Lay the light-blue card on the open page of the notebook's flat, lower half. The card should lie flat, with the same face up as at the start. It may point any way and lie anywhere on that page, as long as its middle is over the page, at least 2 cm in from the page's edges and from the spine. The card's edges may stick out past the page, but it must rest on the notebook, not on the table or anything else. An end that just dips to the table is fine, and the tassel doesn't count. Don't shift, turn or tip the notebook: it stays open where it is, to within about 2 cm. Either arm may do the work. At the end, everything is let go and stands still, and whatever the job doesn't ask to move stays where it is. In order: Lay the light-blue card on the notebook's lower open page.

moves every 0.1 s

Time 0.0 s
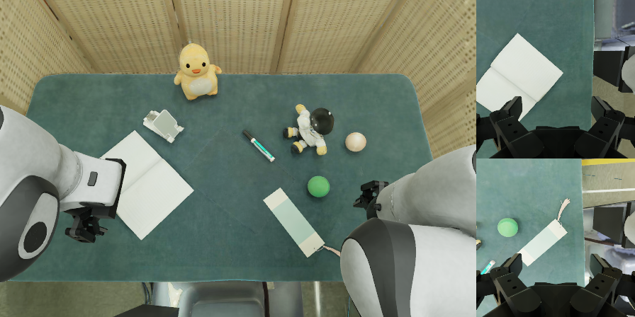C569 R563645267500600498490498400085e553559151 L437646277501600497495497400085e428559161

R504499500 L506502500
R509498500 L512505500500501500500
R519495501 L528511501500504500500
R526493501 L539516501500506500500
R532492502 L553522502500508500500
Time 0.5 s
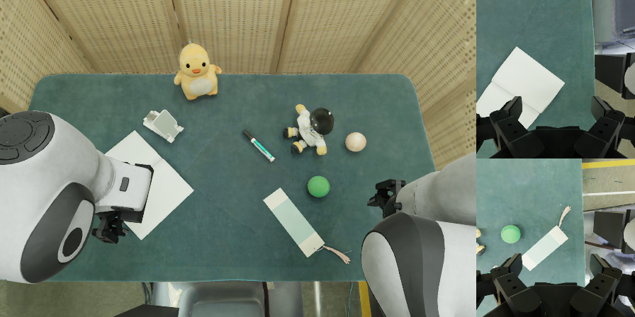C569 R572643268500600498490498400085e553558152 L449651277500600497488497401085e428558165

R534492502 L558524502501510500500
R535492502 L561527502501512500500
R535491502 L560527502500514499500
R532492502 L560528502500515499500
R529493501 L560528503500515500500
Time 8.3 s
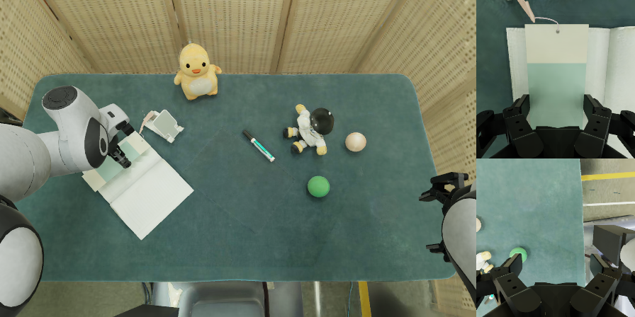C569 R593637269500600498490498400085e554556158 L412709330500600500571500430066e428568246

hold
L499502503
L498504505
L498512506
L498518505
L499517504
L499512502
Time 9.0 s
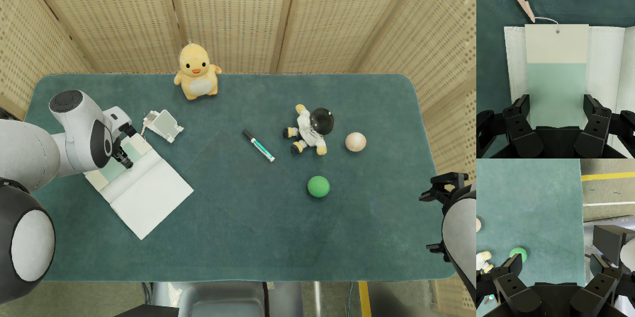C569 R593637269500600498490498400085e554556158 L411716331500600499571500430066e427572251

L500505501
L500504501
L500503501
hold
hold
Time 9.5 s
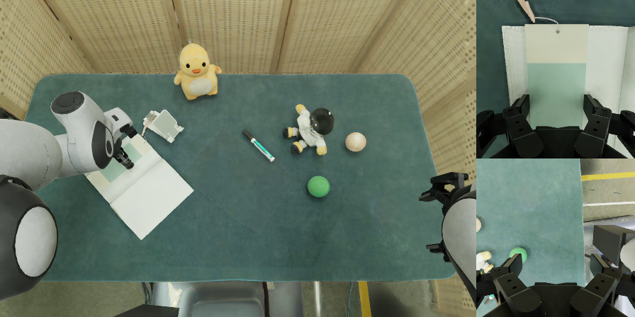C569 R593637269500600498490498400085e554556158 L411717331500600500571500430066e427573252

hold
L500500500500500500519
L500500500500500500519
L500499500500500500519
L500498500500500500513
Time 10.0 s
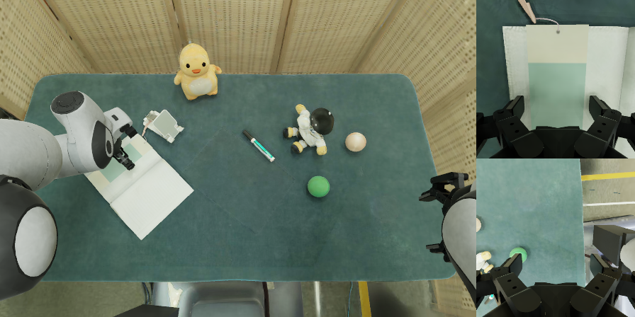C569 R593637269500600498490498400085e554556158 L411717332500600500571500430082e427572251

L500491500500500500505
L500483500
L500467499
L499458497
L500455497
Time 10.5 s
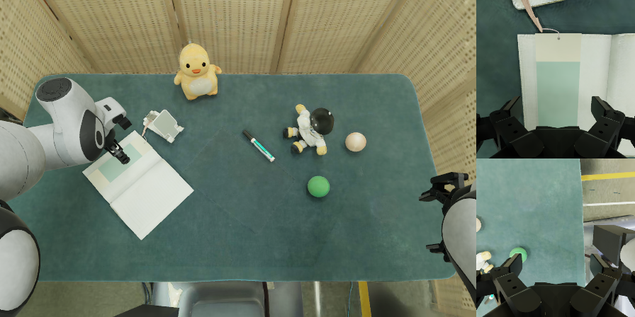C569 R593637269500600498490498400085e554556158 L411703332501600500571500430085e427566244

L500459497
L500472498
L499480498
L499492498
L500497499
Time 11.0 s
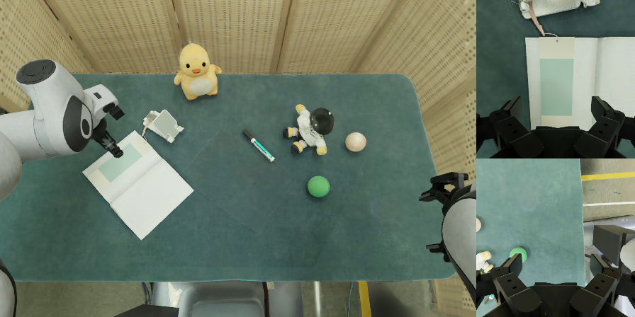C569 R593637269500600498490498400085e554556158 L411692332501600500571500430085e428562237

hold
hold
hold
hold
hold
hold
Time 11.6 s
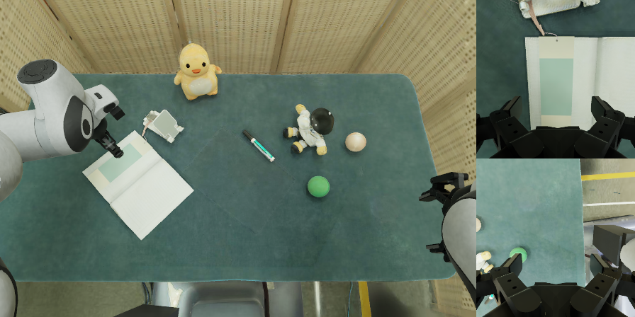C569 R593637269500600498490498400085e554556158 L411692332500600500571500430085e428562237

hold
hold
hold
hold
hold
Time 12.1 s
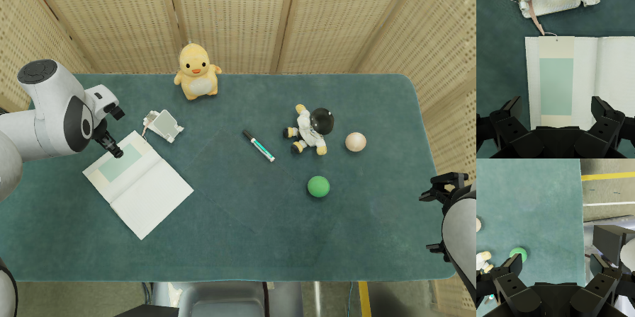C569 R593637269500600498490498400085e554556158 L411692332500600500571500430085e428562237

hold
hold
hold
hold
hold
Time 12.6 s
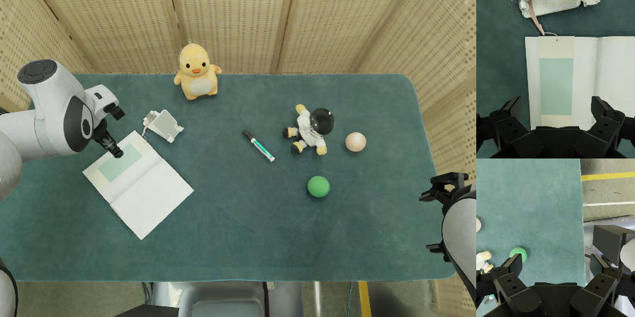C569 R593637269500600498490498400085e554556158 L411692332500600500571500430085e428562237

done
